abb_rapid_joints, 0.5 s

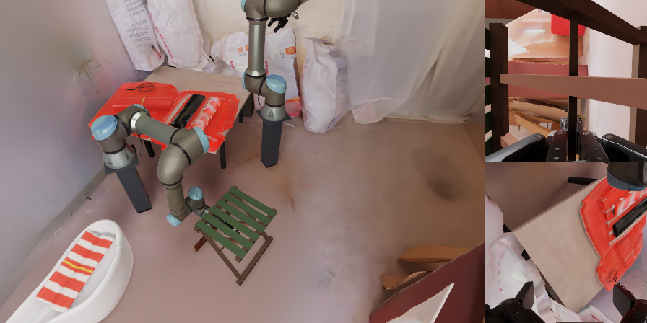R joints 29 -89 88 -55 -63 -86, 392 -627 777, 15 66 -74, -36 73 58, 87. L joints -62 -7 102 -96 90 90, -506 25 154, -88 -47 -1, 1 1 -100, 9. Camera -1121 272 1372, 63 -29 -72, -42 -91 -1
T_ROB_R: MoveAbsJ [29.2,-89.5,87.7,-55.1,-63.3,-86.2], vmax, fine, tool0;
T_ROB_R: g_MoveTo 87.2;
T_ROB_L: MoveAbsJ [-62.0,-6.6,102.4,-95.6,89.9,90.1], vmax, fine, tool0;
T_ROB_L: g_MoveTo 9.2;

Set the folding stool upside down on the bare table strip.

T_ROB_R: g_MoveTo 87.6;
T_ROB_L: MoveAbsJ [-61.9,-8.6,103.9,-95.2,90.4,90.1], vmax, fine, tool0;
T_ROB_L: g_MoveTo 0.0;
